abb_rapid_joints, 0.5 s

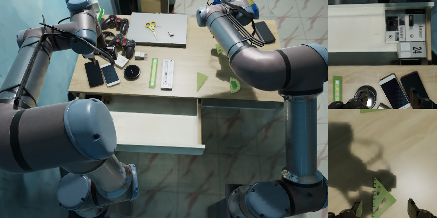R joints -76 -139 -58 -73 90 50, 804 -241 70, 0 0 -100, 58 82 0, 75. L joints -76 -94 -104 -73 90 16, 520 300 213, 0 0 -100, 3 100 0, 72. Camera -84 -6 997, 45 4 -89, 5 -100 -2
T_ROB_R: MoveAbsJ [-75.9,-139.1,-57.9,-73.2,90.5,50.1], vmax, fine, tool0;
T_ROB_R: g_MoveTo 75.4;
T_ROB_L: MoveAbsJ [-76.2,-93.9,-103.8,-72.6,90.2,16.1], vmax, fine, tool0;
T_ROB_L: g_MoveTo 71.6;

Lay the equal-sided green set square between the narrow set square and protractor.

T_ROB_R: MoveAbsJ [-76.6,-141.5,-53.5,-75.2,90.5,51.8], vmax, fine, tool0;
T_ROB_R: g_MoveTo 75.2;
T_ROB_L: g_MoveTo 72.4;
